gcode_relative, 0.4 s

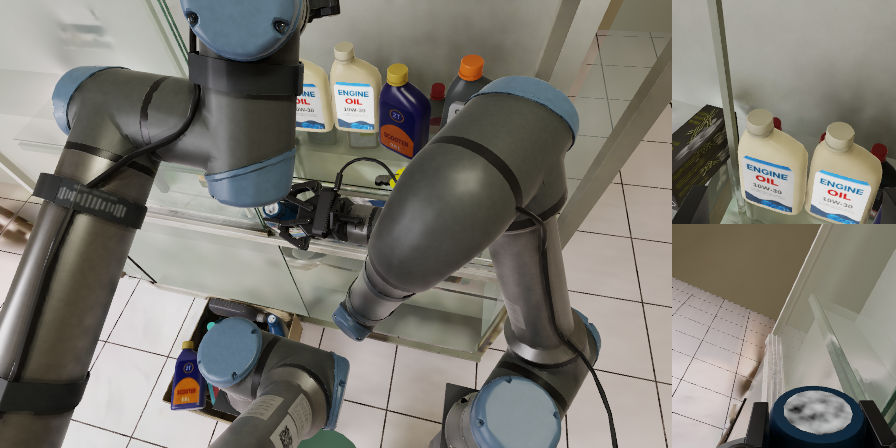R 278 243 460, 8 99 -10, 90 -3 43, 42. L 356 163 822, 82 29 -50, 34 -94 0, 77. Camera -131 -64 1102, 51 22 -83, 25 -96 -10

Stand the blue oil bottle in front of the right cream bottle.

T1 G91 G1 X37.8 Y-13.7 Z66.7 A-0.5 B15.8 C-11.1 S1.7
T2 G91 G1 X0.0 Y0.0 Z0.0 A0.0 B0.0 C0.0 S76.4
